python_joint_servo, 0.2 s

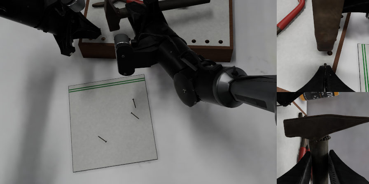R joints 44 134 -79 15 -38 -93, 464 96 120, 80 56 -21, 27 -2 96, 21. L joints 1 123 -83 -52 56 108, 446 181 82, 18 -65 -74, -96 -27 1, 0. Camera 3 3 707, 44 11 -89, 7 -99 -9
right.servo_j([0.772, 2.334, -1.379, 0.265, -0.657, -1.624])
right.gripper.move(0.021)
left.servo_j([0.020, 2.141, -1.448, -0.916, 0.974, 1.888])
left.gripper.move(0.000)

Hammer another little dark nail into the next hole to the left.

right.gripper.move(0.000)
left.servo_j([0.018, 2.156, -1.446, -0.923, 0.958, 1.888])
